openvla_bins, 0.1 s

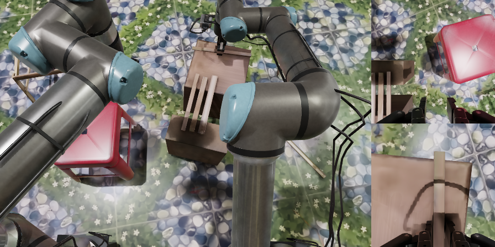R 142 -303 1073, 2 37 93, 16 -92 36, 25. L -185 -130 732, 1 36 93, -97 -23 9, 34. Camera 1156, -1 -36 -93

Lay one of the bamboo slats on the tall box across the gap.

128 128 128 128 128 128 0 128 128 128 128 128 128 98
